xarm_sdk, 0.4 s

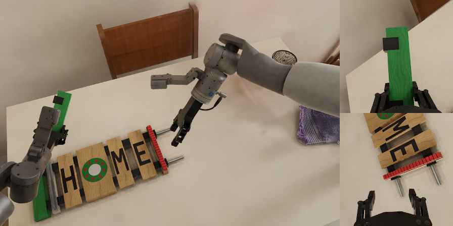R 445 -108 130, -23 57 -79, 86 -26 -44, 64. L 613 226 91, 84 -19 -51, -40 -85 -33, 40. Camera 121 20 811, 50 -18 -85, -33 -94 0
right.set_servo_cartesian([444.9, -108.2, 129.6, -150.9, -25.4, 59.7])
right.set_gripper_position(749)
left.set_servo_cartesian([613.2, 225.8, 90.8, -146.8, -52.3, -52.4])
left.set_gripper_position(470)

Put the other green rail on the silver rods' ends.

right.set_servo_cartesian([450.4, -105.5, 131.6, -144.2, -26.5, 52.4])
right.set_gripper_position(743)
left.set_servo_cartesian([601.9, 213.3, 91.2, -135.1, -53.1, -69.0])
left.set_gripper_position(0)
